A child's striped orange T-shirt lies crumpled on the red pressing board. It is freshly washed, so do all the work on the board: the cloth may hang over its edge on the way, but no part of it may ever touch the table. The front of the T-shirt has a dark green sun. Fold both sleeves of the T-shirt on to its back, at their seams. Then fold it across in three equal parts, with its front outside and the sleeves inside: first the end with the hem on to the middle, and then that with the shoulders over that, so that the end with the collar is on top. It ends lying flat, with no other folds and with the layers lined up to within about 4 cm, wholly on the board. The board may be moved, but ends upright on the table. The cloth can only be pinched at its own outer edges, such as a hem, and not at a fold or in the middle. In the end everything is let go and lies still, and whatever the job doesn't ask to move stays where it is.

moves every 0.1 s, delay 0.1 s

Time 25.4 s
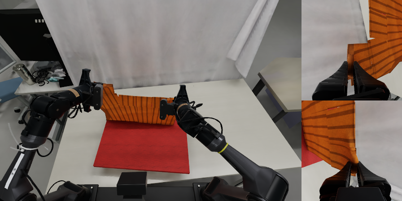C551 R524632355496556583504417556011 L444611358532549581482587454011

R498531467491499502490 L498530470489498501490
R498532464490499503490 L498531467488498501490
R499523475493499502490 L498522478491498501490
R499523475492499502490 L498522478492499501490
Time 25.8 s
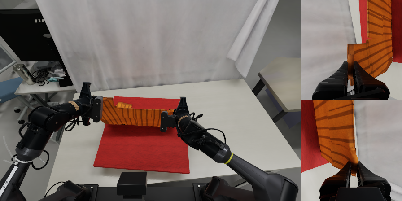C551 R523642344492562578506422563011 L444621346531559574484580443011

R498525471491499502490 L499525475492499501490
R498530465490498502490 L499530469490500500490
R499522474492499501490 L499522479492499500490
R499522475492500502490 L499522478493500500490
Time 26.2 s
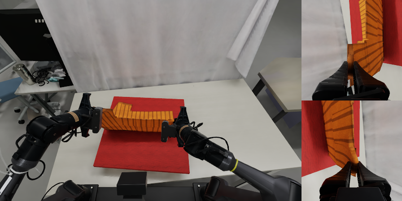C551 R523648337488566574506426567011 L443627338531564570485576437011

R498524471491499502490 L500525474493500499490
R497529466489498503490 L499530469492501499490
R499522475491499501490 L499522479494500500490
R499522475492499501490 L499522479493500500490
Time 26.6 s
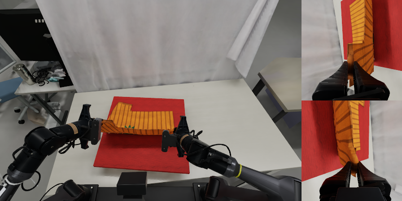C551 R522654328484571568507432573011 L443634329533568565486572431011

R498525471492499501490 L499525476493500500490
R498529467490498502490 L499530471491501499490
R500532467490498502490 L498535472490501500490
R500534466491498502490 L498537474490501501490
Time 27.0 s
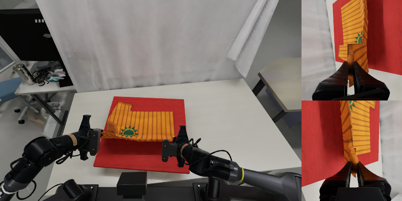C551 R520663319479576561508439579011 L443643319536573558487566426011

R500530471493498501490 L498533478491500501490
R501529474496498501490 L498530483492500502490
R502526478498497501490 L499528488492500503490
R502523482499497501490 L499525491493500504490
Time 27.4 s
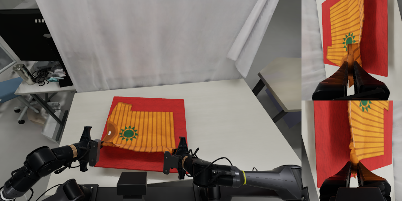C551 R520671310474578556507443582011 L442652313537577552488560421011

R502518486500497501490 L499521492495500503490
R501512491 L499515494496501503490
R501510493501497502490 L499513496497501503490
R501509494502496502490 L500512497497501502490
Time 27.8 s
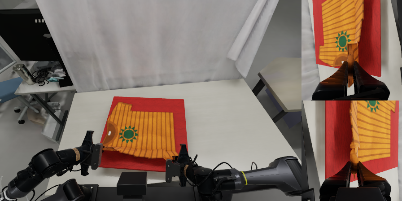C551 R520677306470578555506444582011 L442658311535580548487555418011

R501509494502495503490 L500512497497501502490
R500509495502495502490 L501511497498501502490
R500508495502495502490 L501509498
R500508495502495502490 L501509499499501502490
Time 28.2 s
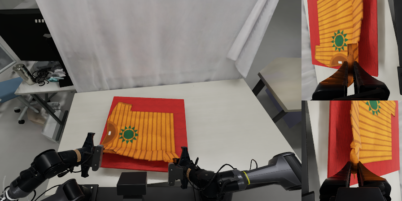C551 R520679304464575555504443582011 L442660309534582546486553416011

R500507495502495502490 L501508500
R500505497502497501490 L501506501
R500503499 L502503501
L502502502
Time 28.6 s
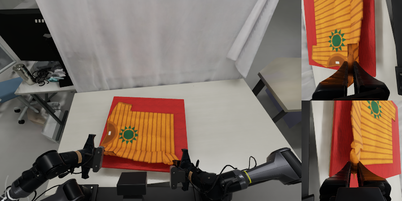C551 R520681303459573554503442581011 L442663309534583544485551415011

L502501502
L501501502
L501501502
L501501502
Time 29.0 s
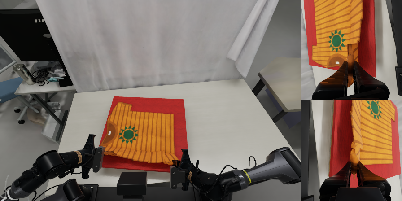C551 R520681303459573554503441581011 L442663309534583544485551416011

L501501501
hold
hold
hold
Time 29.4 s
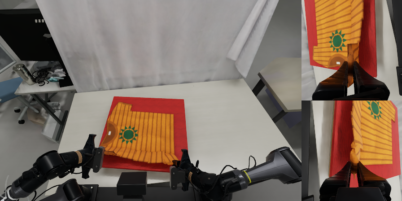C551 R520681303459573554502441581011 L442662309534583545485552416011

hold
R501500500500500499525 L500516496
R501500500500500499525 L500530492
R501500500500500500517 L499526493
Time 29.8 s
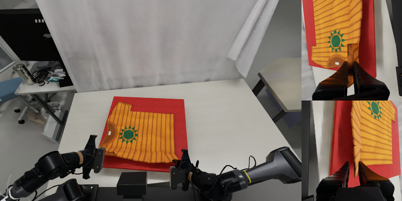C551 R520681303459573554502441581033 L442668308533584544483551415011

L499523504
L501521513
L502518514
L504515514
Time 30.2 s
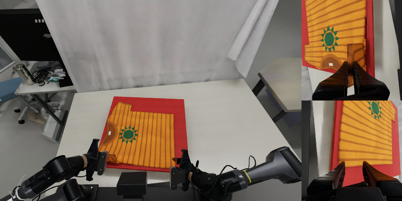C551 R520681303459573554502441581034 L442675310532583545484552416011

L503511515
L503509514
L503507512
L502505510
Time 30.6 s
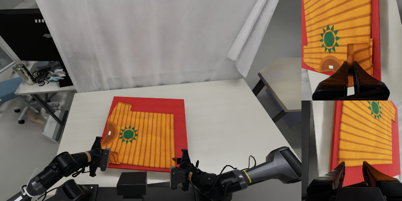C551 R520681303459573554502441581034 L442679314533583545484552416011

L502504508
L502504507
L502505507
L501505508
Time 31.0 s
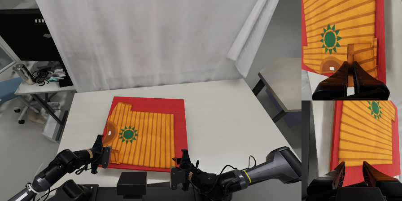C551 R520681303459573554502441581034 L443681317533583545483552416011

L501503506
L501501503499500499526
L501500501499500499526
L501500500499500499518
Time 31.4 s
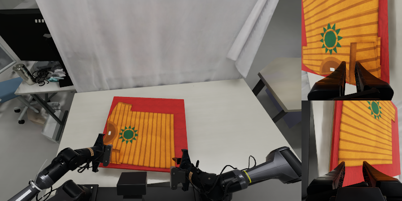C551 R520681303459573554502441581034 L443682319533583545483552416034

hold
hold
hold
hold
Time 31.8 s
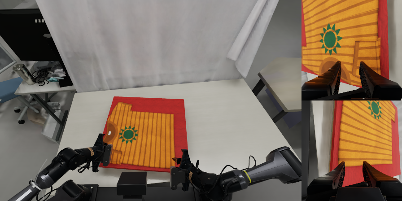C551 R520681303459573554502441581034 L443682319533583544484551416036

hold
hold
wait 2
R501493498497500507500 L498492499
R502486495493500514500 L497486497
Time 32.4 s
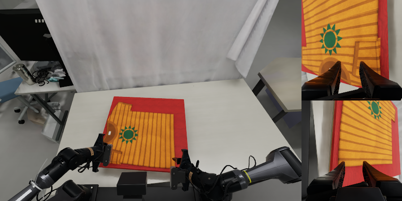C551 R520681303458573554503441581034 L443682319534583544484551416036

R503482493491500519500 L496480495
R503480492490500521500 L496479493
R502481494492501514500 L497481501
R501482496494503507500 L498485510499500501500
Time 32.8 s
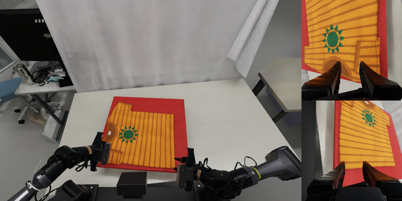C551 R521676301444567548513450586034 L442677319533584543484551415036

R497481499496504496500 L500490524
R495481501498505488500 L503495533498501502500
R494487501500503487500 L503498528
R489490502499501486500 L504498531499501501500
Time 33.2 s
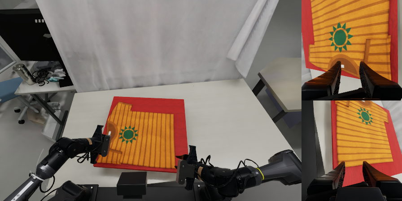C551 R521670301451572549515452586034 L443674327532585542483548414036

R488491506497502485500 L505498536
R487492506497502485500 L505497536500501501500
R481493510495501487500 L505498538499501501500
R478495515494501488500 L505498540
